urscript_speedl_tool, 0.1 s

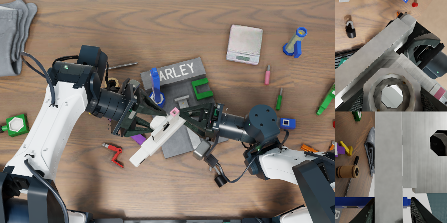R 35 741 246, -97 4 25, -3 -100 3, 32. L -25 698 220, 87 47 -16, 47 -69 54, 46. Camera 925, 0 95 33, 100 0 0

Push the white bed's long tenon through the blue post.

speedl(in_tool([0.004, 0.002, -0.009, 0.00, 0.00, 0.00]), a=5) # right
rq_move(163) # right
speedl(in_tool([0.002, -0.016, 0.005, 0.02, -0.01, -0.04]), a=5) # left
rq_move(255) # left
